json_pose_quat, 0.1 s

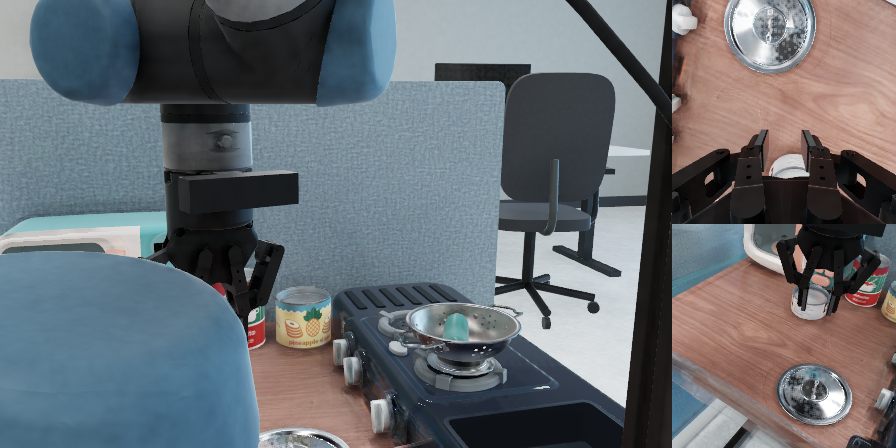R 332 -39 72, -1 0 -100, -38 93 0, 30. Camera -211 -50 287, 96 -18 -20, -18 -98 0
{"arm": {"position": [0.332, -0.039, 0.072], "rotation": [0.004, 0.192, -0.981, -0.001], "gripper": 0.030}}

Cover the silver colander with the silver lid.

{"arm": {"position": [0.256, -0.086, 0.074], "rotation": [0.003, 0.109, -0.994, -0.001], "gripper": 0.024}}
